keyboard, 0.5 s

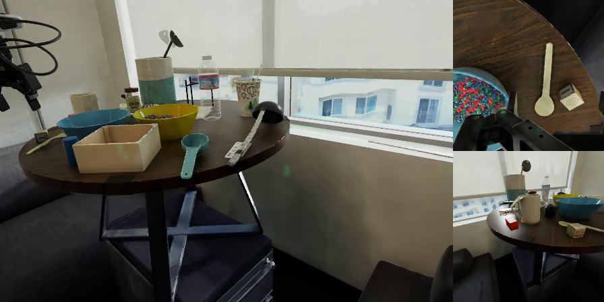R -499 124 640, 5 98 19, -98 1 20, 88. Camera 230, -2 37 93, 100 6 0

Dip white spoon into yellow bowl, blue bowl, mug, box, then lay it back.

esc
